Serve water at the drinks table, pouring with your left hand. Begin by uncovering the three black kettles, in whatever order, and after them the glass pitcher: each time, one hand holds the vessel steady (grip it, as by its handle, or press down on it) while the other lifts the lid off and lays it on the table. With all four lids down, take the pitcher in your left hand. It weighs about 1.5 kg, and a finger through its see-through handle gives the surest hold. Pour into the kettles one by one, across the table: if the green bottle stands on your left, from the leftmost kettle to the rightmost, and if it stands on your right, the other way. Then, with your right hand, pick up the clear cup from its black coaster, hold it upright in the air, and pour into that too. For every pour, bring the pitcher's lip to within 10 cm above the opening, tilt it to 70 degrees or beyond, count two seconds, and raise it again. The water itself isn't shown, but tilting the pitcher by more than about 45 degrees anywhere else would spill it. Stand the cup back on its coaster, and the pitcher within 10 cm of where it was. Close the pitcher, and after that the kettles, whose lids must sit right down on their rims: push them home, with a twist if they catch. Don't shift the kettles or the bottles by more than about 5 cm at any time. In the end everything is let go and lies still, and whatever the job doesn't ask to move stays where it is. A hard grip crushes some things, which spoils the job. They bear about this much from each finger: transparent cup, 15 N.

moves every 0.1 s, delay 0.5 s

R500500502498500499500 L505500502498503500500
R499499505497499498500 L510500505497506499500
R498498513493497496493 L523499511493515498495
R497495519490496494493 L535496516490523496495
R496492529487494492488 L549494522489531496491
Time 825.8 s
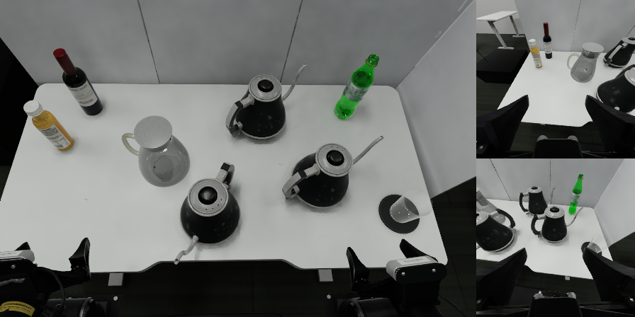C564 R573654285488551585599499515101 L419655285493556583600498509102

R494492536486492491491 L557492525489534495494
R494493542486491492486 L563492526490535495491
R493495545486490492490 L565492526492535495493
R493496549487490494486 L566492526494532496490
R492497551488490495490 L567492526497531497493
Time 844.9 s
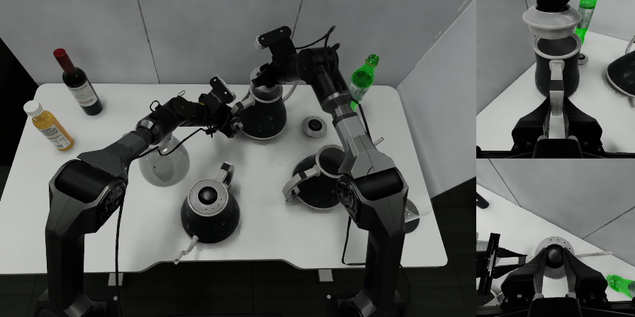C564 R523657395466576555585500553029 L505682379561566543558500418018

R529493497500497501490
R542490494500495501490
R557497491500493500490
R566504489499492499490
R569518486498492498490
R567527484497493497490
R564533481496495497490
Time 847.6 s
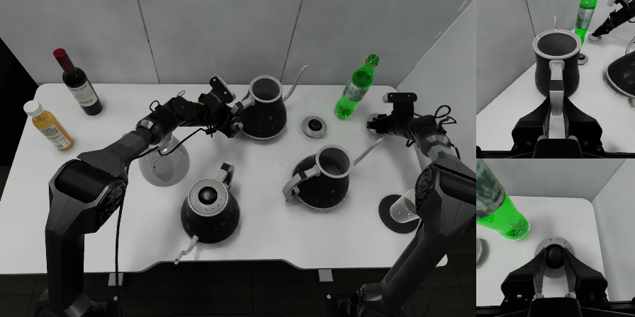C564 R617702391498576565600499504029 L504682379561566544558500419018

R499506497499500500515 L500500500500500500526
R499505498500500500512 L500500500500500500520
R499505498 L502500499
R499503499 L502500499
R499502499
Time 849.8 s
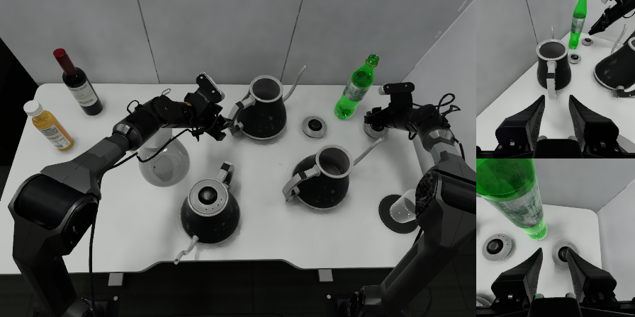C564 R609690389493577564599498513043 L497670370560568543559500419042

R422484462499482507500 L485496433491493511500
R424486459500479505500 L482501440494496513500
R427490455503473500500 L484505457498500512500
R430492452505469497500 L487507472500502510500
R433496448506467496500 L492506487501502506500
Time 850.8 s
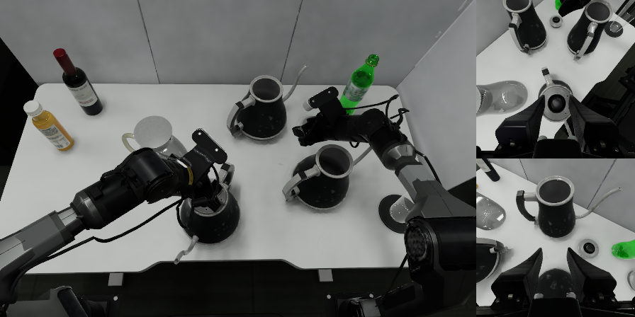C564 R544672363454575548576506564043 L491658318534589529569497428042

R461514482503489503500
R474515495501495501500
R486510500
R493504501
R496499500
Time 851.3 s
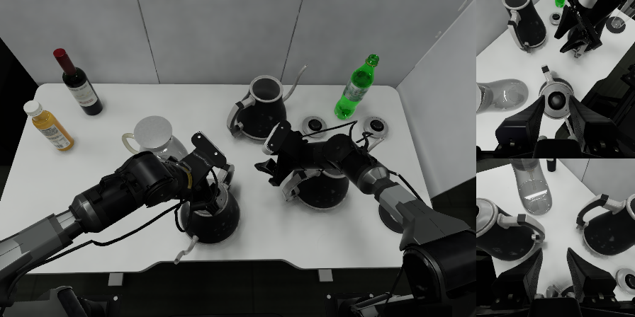C564 R518675341437572530543501590043 L490658317533590529569499428042

R497498500
R497498500
R497498500
R497498500
R497498500
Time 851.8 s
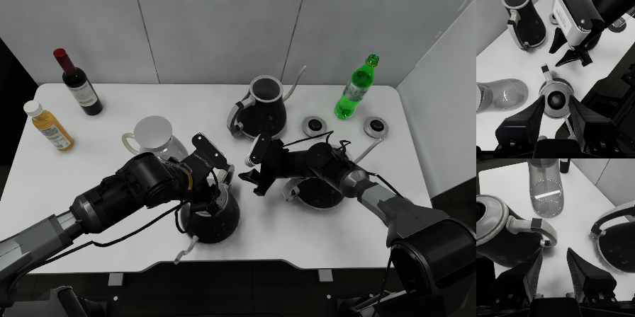C564 R510680338435571526538500593043 L490659317532590530569499427042

R498498501
R499498501
hold
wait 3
R497503501
R494505501
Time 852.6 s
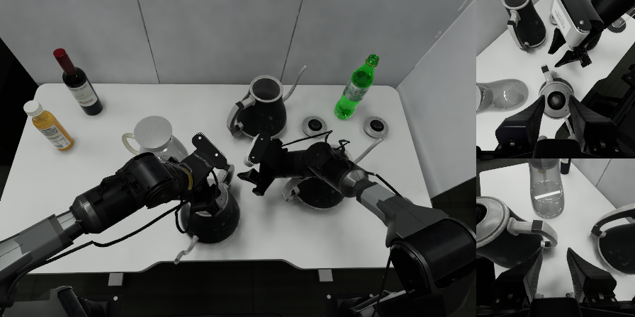C564 R509679339434571526537500593043 L490659317533590530569499427042

R486512503 L499505500
R480517505501499501500 L499509500
R477520508 L498517500
R477521509 L499522500
R482516508 L499521501
R488512506 L499517502
R494506503 L499509503
R497502501 L499504503
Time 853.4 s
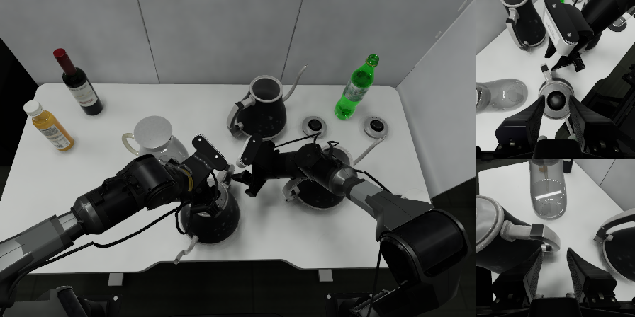C564 R504684339434570525536501593043 L490660316533590530569499427042

L499502503
L498502502
L498502502
L498502502
R500500500500500500460 L498502501499499501460
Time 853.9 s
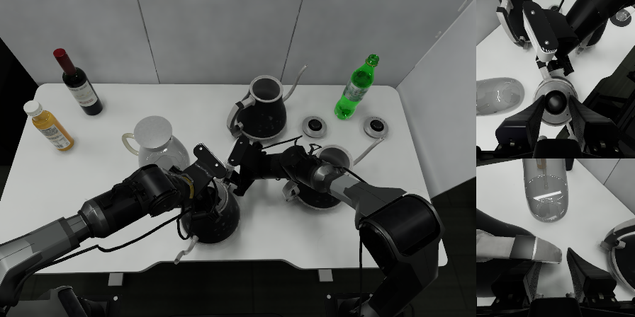C564 R499690342434570526537500593043 L490667316533590530568499427042

R500500500500500500460 L498502501499499501460
R500500500500500500472 L499502500499500501471
R501499500499501500477 L499502498499500501472
R501499500499501500477 L499501498499501501472
R501499500498501500477 L499501499
L499499499
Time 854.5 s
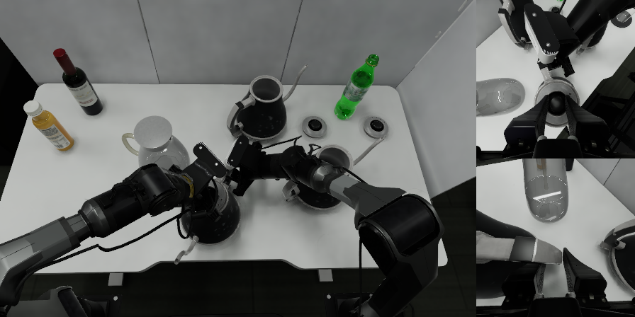C564 R498690342434570526537500593028 L490667317533589530568499427029

L499496498
L499490498
L499485499
L500477499
L500470500
R501499502 L501470501502500498490
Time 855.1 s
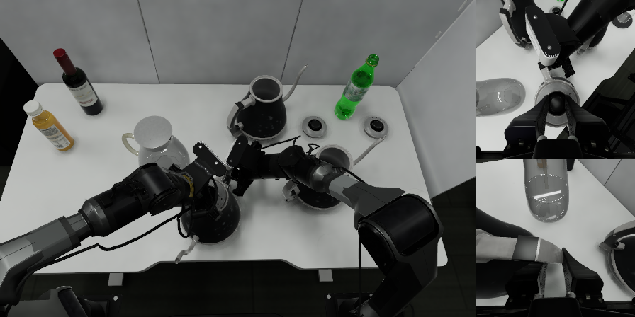C564 R498690342434571526536498593023 L490667317533589530569499428029

R503500504 L502471501503500497490
R504501505503500499490 L503474502504500496490
R505502505503500499490 L503476502504500495490
R505503504503500499490 L503477502504500495490
R505503504 L503477502504500495490
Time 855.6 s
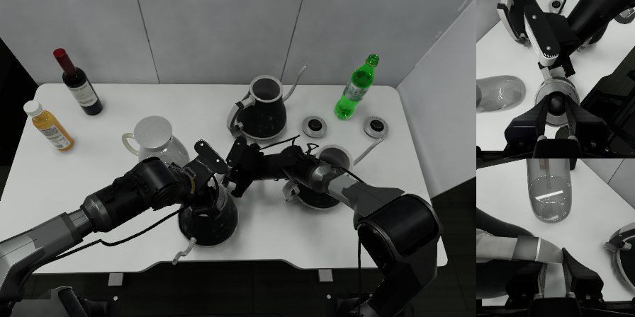C564 R497690340433570523535503593023 L489665316529592527569499428029

R505504503 L503478502505501496490
R505504502 L502478502505501496490
R502502500 L502483501504501496490
R494498493496500502490 L502496500
R492498490496499502490 L502503499
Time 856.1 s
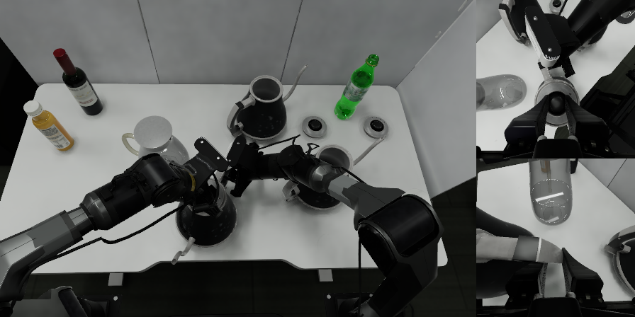C564 R496689340432569524535502594023 L489664316528592526570499428029

R492499491496499502490 L501503499
R493498492497499502490 L501503500
R493498492497499502490 L501503500
R494498493497499502490 L500503501
R496498495 L501503501
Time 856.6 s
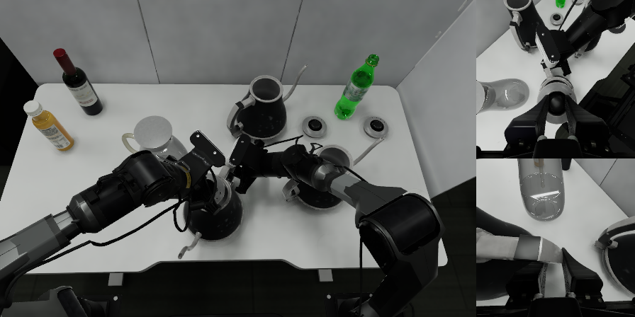C564 R500690344435571529537496593022 L489657317532590530569499428029

R497498497 L501502501
R499498500
R500497502
R500497502
R500498502
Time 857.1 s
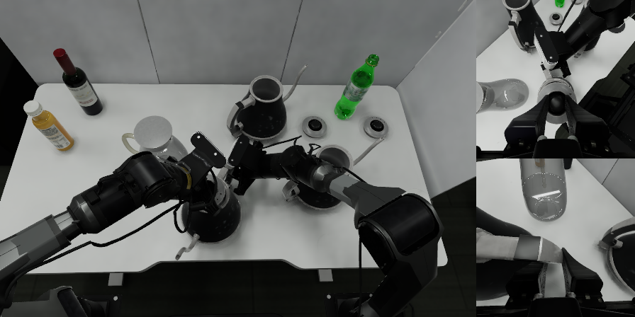C564 R499690343435571527537498593022 L490658316533590530569499427029

R500498502
R500498502
R500498502
R500498502
R500498502
R500498501
R500498501 L494498501500499500490
R499498501 L488496503
L472492507499494500490
L458488511499490499490
L443493514498484500490
L434501515497479500490
L431513515496477501490
L432521515495476501490
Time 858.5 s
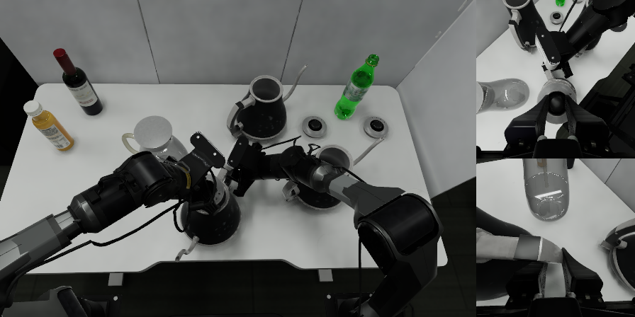C564 R499691342434571526536500593022 L488658318532590530569500428029

L435527515496475501490
L437528517498475500490
L438529519500474500490
L439530520501474499490
L439534519502474499490
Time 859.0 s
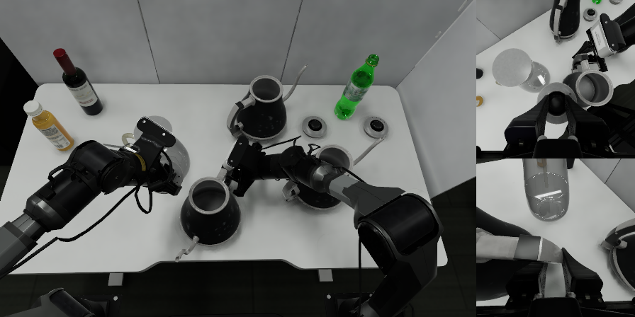C564 R499691342434571526536500593022 L466658325524590536584500445029

L437536518502474499490
L437537515503474499490
L436538512504475499490
L441540509504478499490
L444542507504480499490
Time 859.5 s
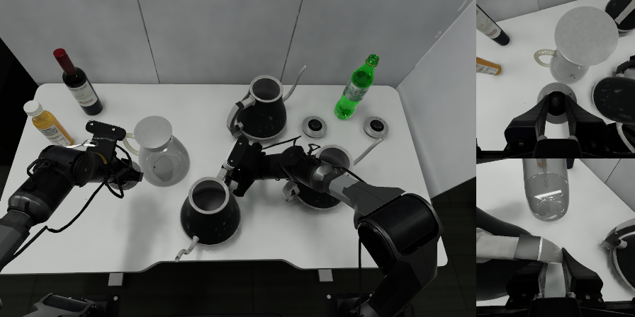C564 R499691342434571526536500593022 L436672332506592538598501481029

L462539504504486499490
L476536503503491499490
L489528502502495499490
L496523502502497500490
L497517501
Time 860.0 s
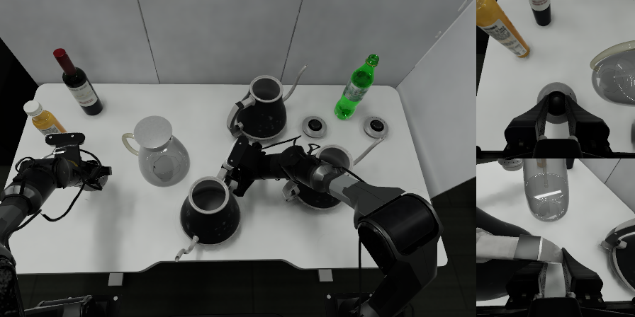C564 R499690342434571526536500593022 L412688337494591541599501513029

L498514500
L498508500
L498503500
L499502499
L499502498
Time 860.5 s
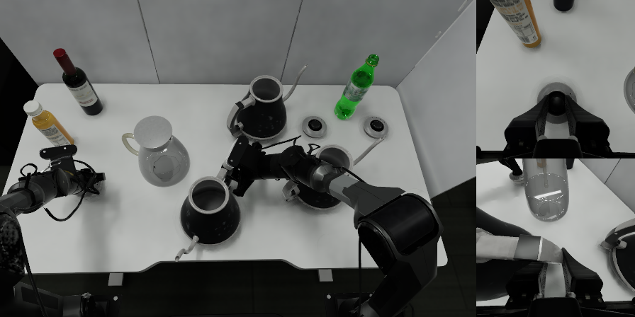C564 R499690342434571526536500593022 L402703338489590542597500525029

R500500500501500500522 L499501498499499499515
R500500500501500500522 L499501498499499499515
R501501500501499499517 L500502498499499499512
R504510499502498496500 L499502498
R505512499501498496500 L499501498
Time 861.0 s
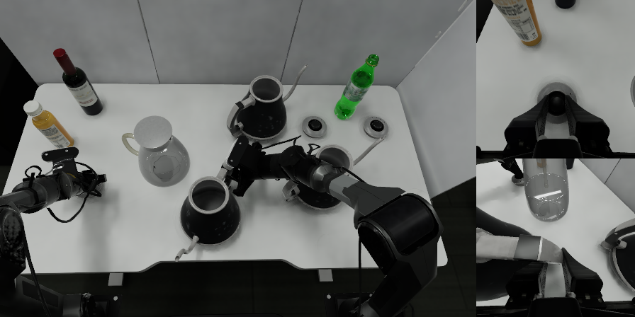C564 R499690342434571526536500593022 L402705338489589543597500525029

R505511499501498496500 L499501498
R504511499501498496500
R504509499501499497500
R503507499
R502505499
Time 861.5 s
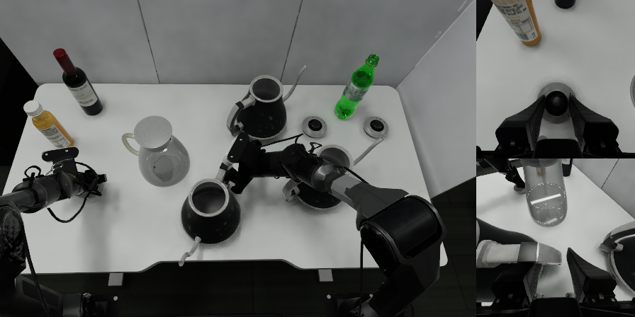C564 R497687342432568527538502592043 L402706338489589543597500525042

R501503499
hold
hold
hold
hold
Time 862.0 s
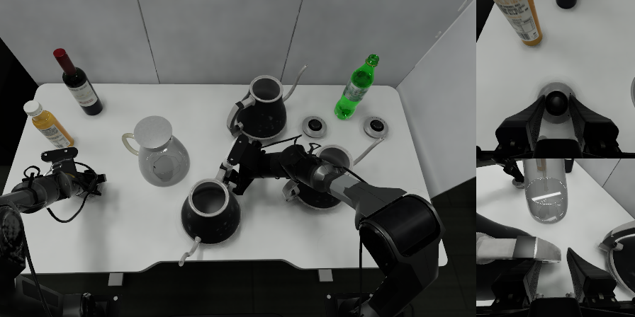C564 R498689342434570527536499593043 L402706338489589543597499526042

R504495498 L501495500
R508491497 L501489500
R517479494 L501481501501502501500
R524469492 L499474504503503503500
R522456494496500502507 L498472514509509509500
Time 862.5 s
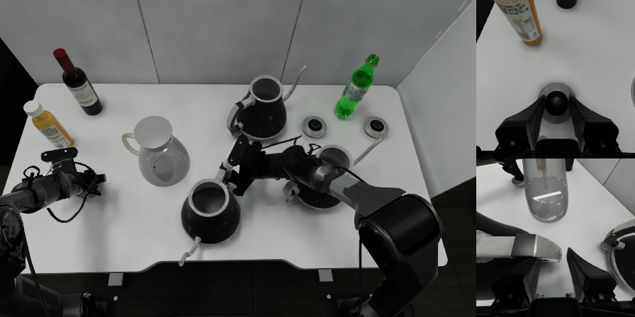C564 R498690342434570526537500593043 L402706338489589543596499526042

R518448497492502504507 L498475519513515513500
R504445505486509508510 L504476524519523516500
R493445511481515510508 L512476527523529516500
R475452515482515508514 L523473528526532512500
R461459515484512505510 L532470528527533506500
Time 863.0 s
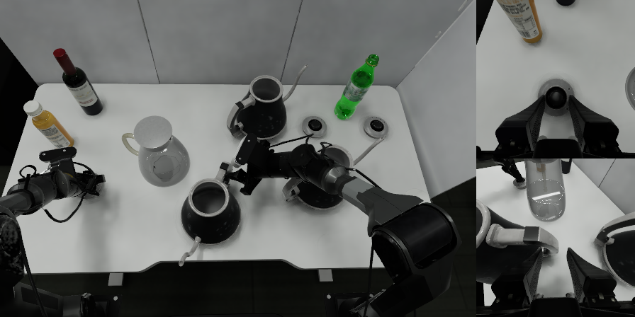C564 R504683341434570527537499593045 L402702336490591541597500525042

R449469514492507501514 L541467524528532497500
R443476512497503497510 L546465519527530490500
R440480512504502495514 L549464513524527484495
R440481513507503494510 L550466508521525480495
R440483513510506495515 L544473506516519481500
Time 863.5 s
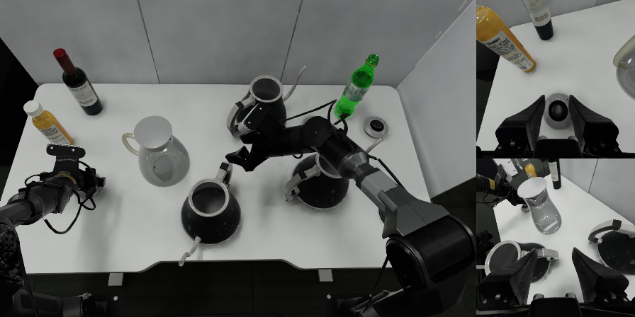C564 R502663345430567524549521584064 L404696343490578562599516495042

R440483513512508496510 L538479507512516483500
R446486512514509497511 L526488510507510490500
R451489511514510498507 L518494513505505494500
R466492509512508499500 L512494511504503497500
R477493507509506500500 L510492507504503498500
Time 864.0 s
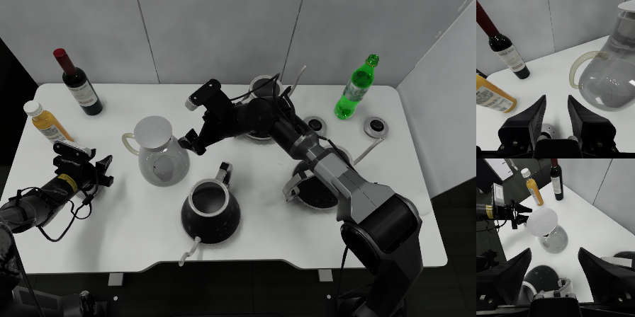C564 R480656350433570525553521582084 L418686349522556580594511467038

R489493505506504500500 L508490505505503498500
R496491505504503501500 L508490504505503498500
R500490504502502501500 L508490504505503498500
R501491503 L508489504504502498500
R501491503 L506491503503502499500
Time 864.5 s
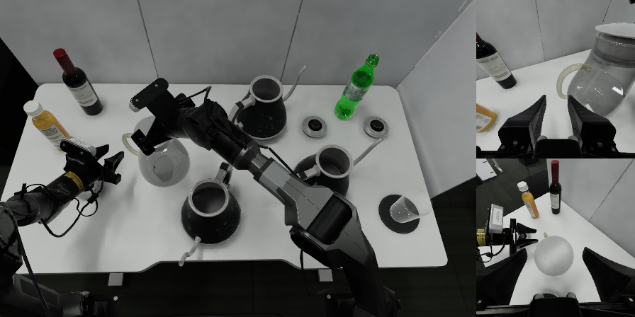C564 R455654353441568543561503579100 L426685352536547580591501458038

R501492502 L504494502
R501493502 L502495501
R501495502 L502497501
R501496501 L501497500
hold
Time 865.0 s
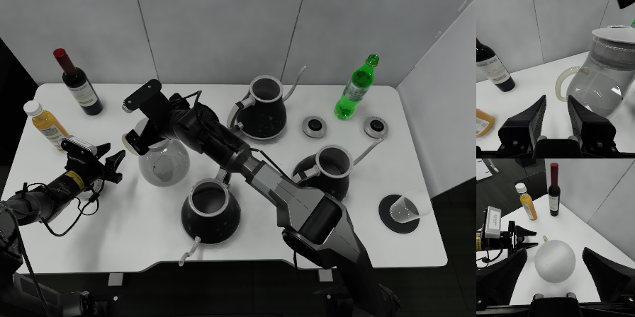C564 R454654354442567546563501578100 L427684352538545581590501457038

hold
hold
hold
hold
R500503499 L501503503
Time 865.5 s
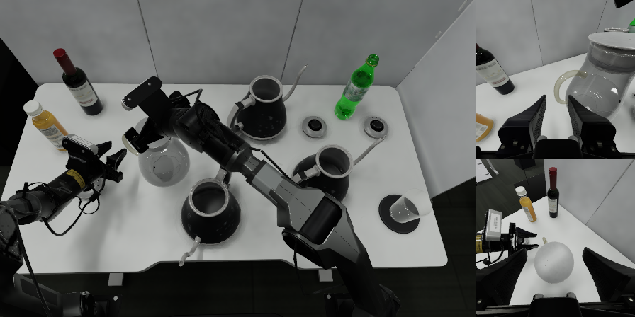C564 R454652355442566548564500577100 L428683353539543581590502456038

R500506499 L502504506
R500514499 L506509515
R499520499 L509515522
R499522500 L510518526
R498520500 L510519527
R498514500 L506517520
R498510501 L504514514
R498504500 L500511507
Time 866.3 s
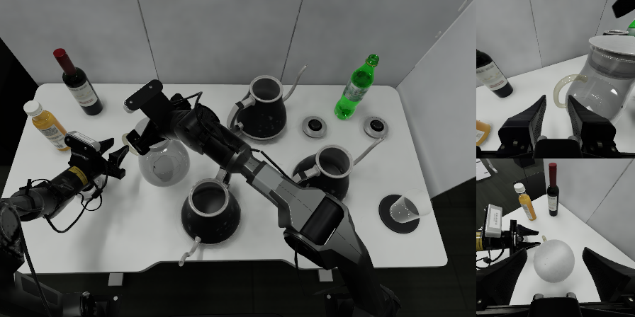C564 R454655355443567547564500577100 L430683356540542581589501455038

L499509503
L498508501
L498508500
L498508500
L498508499
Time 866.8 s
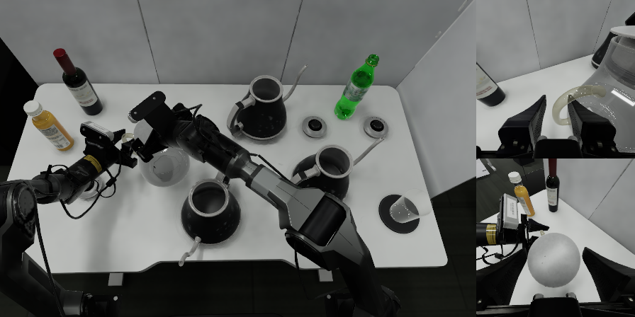C564 R454663355443567547564500577100 L434687365540542582590501455038

R500500500501500501460 L498506499499499501462
R500500500501500500460 L499503500500499500462
R500500500500500500460 L500502500500500500477
R500501499500500500460 L499501499499499498489
R500501499500500500460 L499501499498498496489
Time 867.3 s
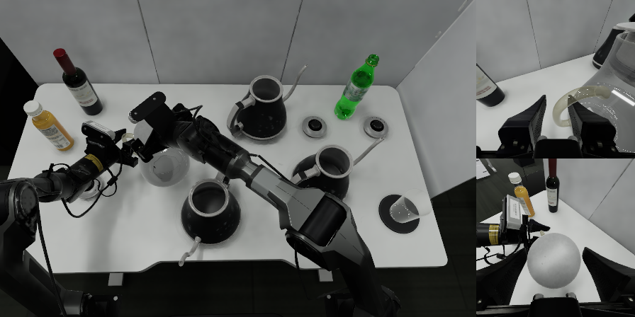C564 R454663355442566548564500577100 L434688365540542581590501456038

L499501499498498496489
R500497500 L499501499498498497490
R500494499 L500501499499498497490
R500486499 L500501499499499497490
R500477499
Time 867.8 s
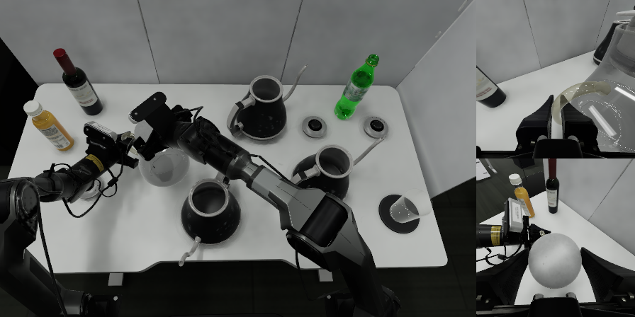C564 R454663355442566548564500577089 L434689365539543582589506455011

R501471500
R502470500
R502477500
R501484500
R500492500
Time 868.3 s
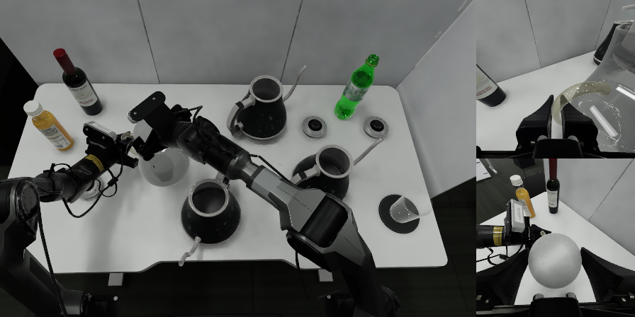C564 R454662354442566548564500577089 L434689365539543581589504455011

R500496501
R499498501
R499497501
R499496501
R499496501
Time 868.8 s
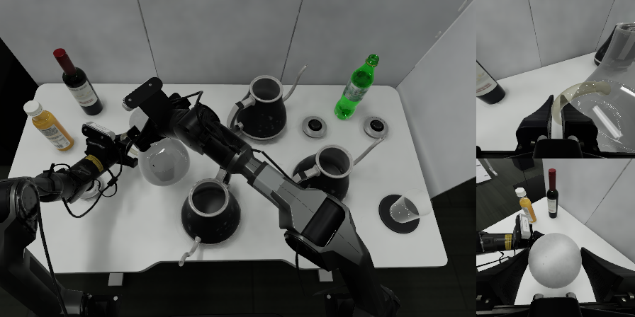C564 R454651354442566549565500576089 L433689365539543582590501457011

R499497501
hold
hold
hold
hold
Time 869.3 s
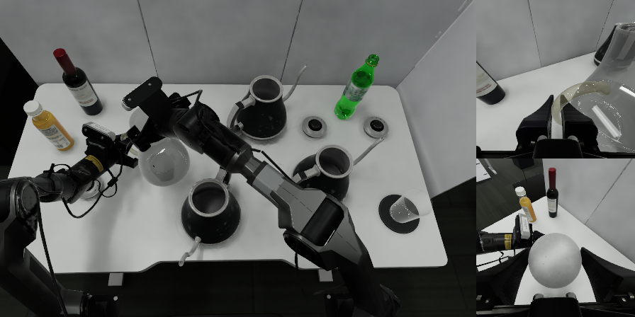C564 R454651354443566548564500576089 L433689365539543582590502456011

R504498499
R508497498
R520493494499500499490
R531489492499501499490
R543487490500502499490
R550488487501503500490
R553494485501504500490
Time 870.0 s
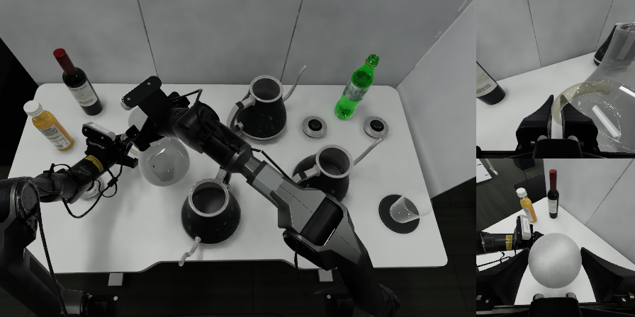C564 R454651354442566548564500577089 L433689365539543582590502456011

R554499483500504501490
R555504481501505501490
R556507480501505501490
R556511478502505502490
R556513477502506502490
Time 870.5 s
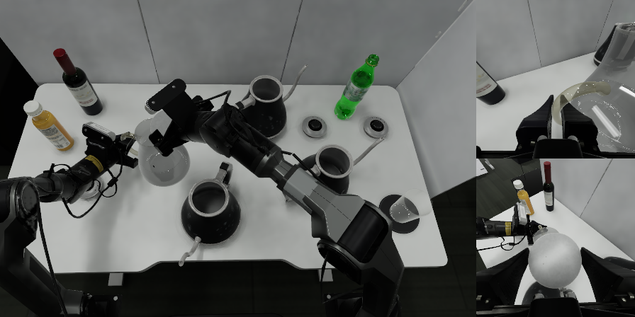C564 R467648350445569547565500576089 L433689365539543582590502456011

R553518475503505502490
R551522473503504501490
R546529471504502501490
R542535469504501501490
R534543466503499501490
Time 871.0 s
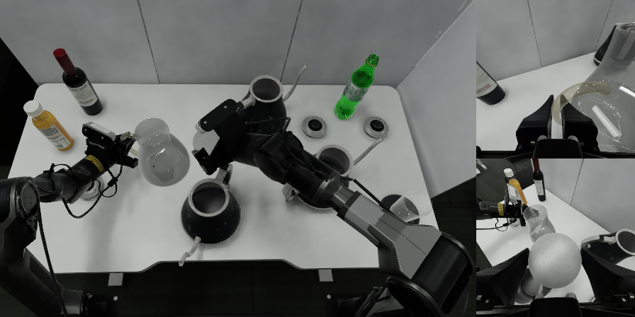C564 R493650340448569551570500571089 L433689365539543582590502456011

R527547463501498502490
R521551461500498502490
R517553460500498503490
R515554462500498502490
R515555463500498502490
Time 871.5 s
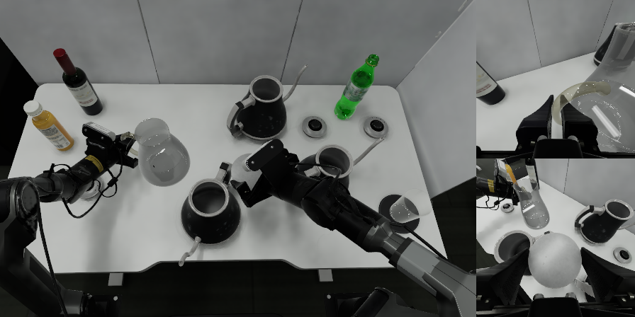C564 R513662327450567555573499569089 L433689365539543582590502456011

R512547473501499501490
R510542481
R506531491
R503524495
R501518497
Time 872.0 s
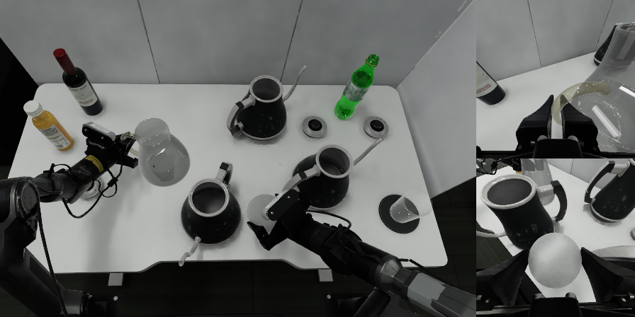C564 R521682312447567552570500571089 L433689365539543582590502456011

R501516496
R502515496
R503515495
R503512494
R503510494
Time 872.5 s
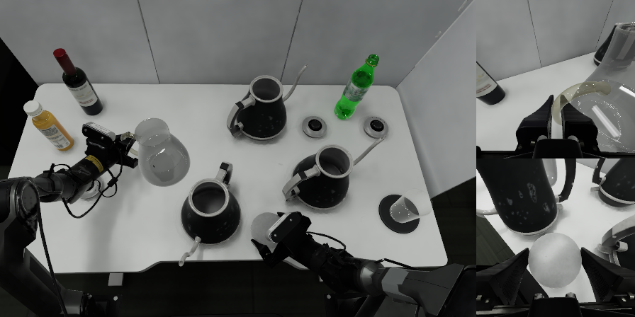C564 R525698305447566553570499571089 L433689365539543582590502456011

R503507494
R504505494
R504505494
R504505494
R504504494498499499514
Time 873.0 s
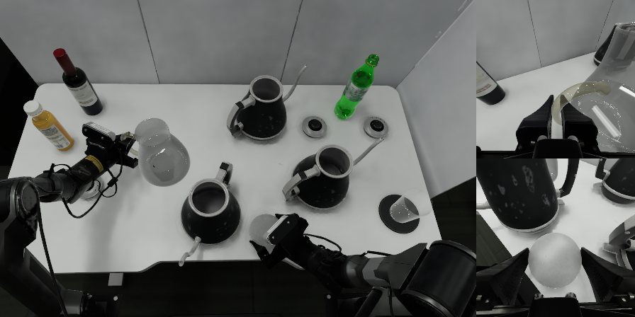C564 R524702305446565553570499571089 L433689365539543582590502456011

R503504495499499499512
R503504496499499499510
R502503497
hold
hold
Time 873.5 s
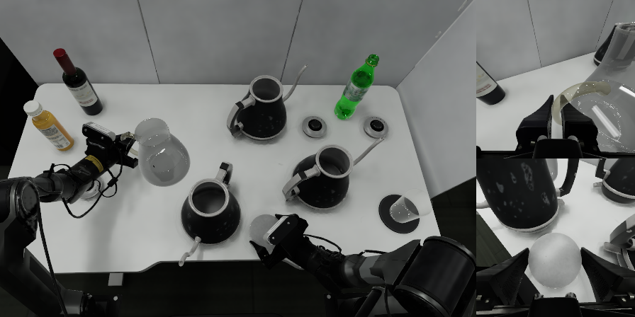C564 R524703305446565554570499571090 L433689365539543582590502456011

hold
hold
hold
hold
R501496500 L500499501
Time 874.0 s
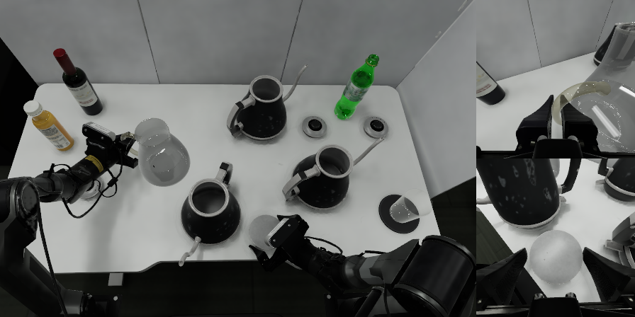C564 R525704304446566552569500572100 L433689365539543582590502456011

R501493500 L500498501
R500486500 L500497501
R500481500 L500497501501499500490
R505476503498504500500 L500496502
R510472505497507500500 L500496502
R527478508492517503500 L499495502
R541485511487526505500 L499494503501499498490
R550492512485534509500 L499494503
R553497511486537511500 L499493503501498498490
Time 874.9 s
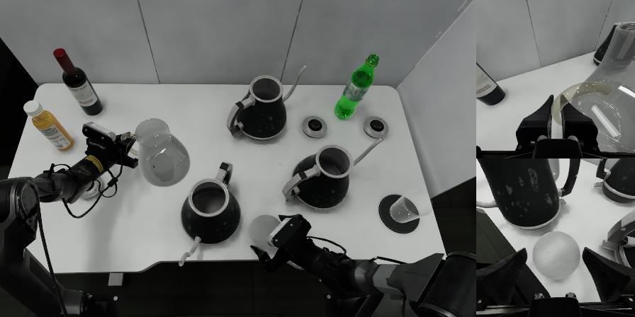C564 R526700303446566552569500572100 L434689365539543581590503456011

R556498510490537510500 L499492503501498498490
R559501508493535508500 L499491503
R561500507498532503500 L499488503501499498490
R562499506501529499500 L499485503502499497490
R563496505504527496500 L499481503502498497490
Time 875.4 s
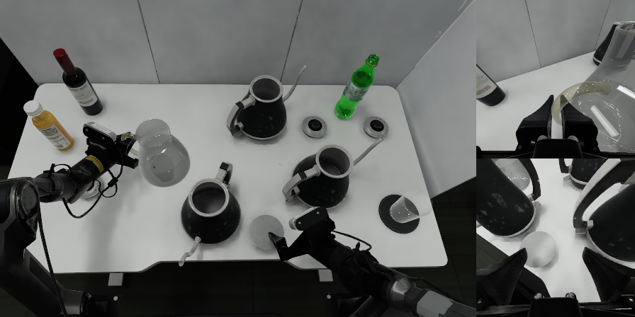C564 R540693307459570559588512546100 L434689365539543581589503455011

R564494503505526494500 L499477504502498497490
R564490500506527493500 L499475505503498497490
R565487499507528493500 L500472506505499496490
R566482497507528492500 L500471508506499496490
R567478495507528490500 L500470509507499496490
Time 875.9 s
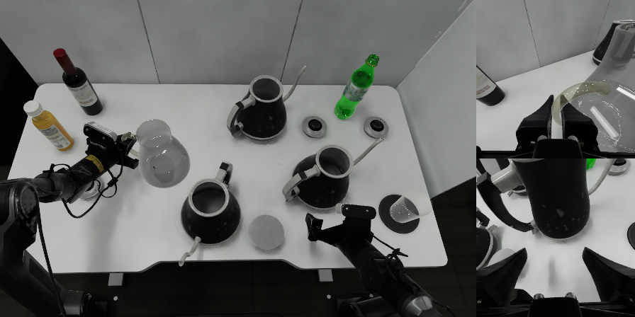C564 R563693311483571568598521502100 L434689365539544581589504455011

R561476493505522487500 L500471510507499495490
R555472495504517484500 L500471511508499495490
R541475497502510485500 L500471511509498495490
R529479499501506487500 L500471512509498495490
R517484501501503492500 L500471512509498496490
